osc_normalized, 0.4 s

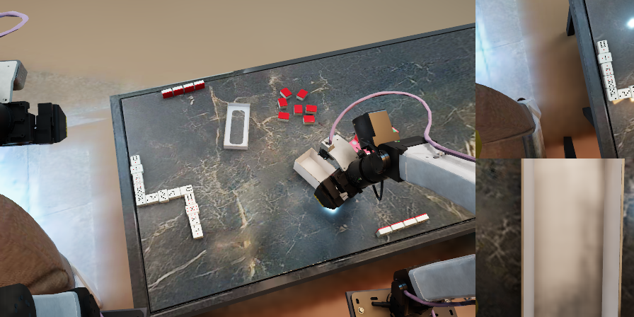R 272 -226 52, 30 26 -92, 61 -79 -2, 94. L 270 358 308, 47 2 -88, 2 -100 -1, 94. Camera -124 33 792, 54 -4 -84, -8 -100 0

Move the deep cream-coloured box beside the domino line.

[0.030, 0.020, -0.063, -0.001, -0.005, 0.004, -1.00, 0.000, 0.000, 0.000, 0.000, 0.000, 0.000, -1.00]
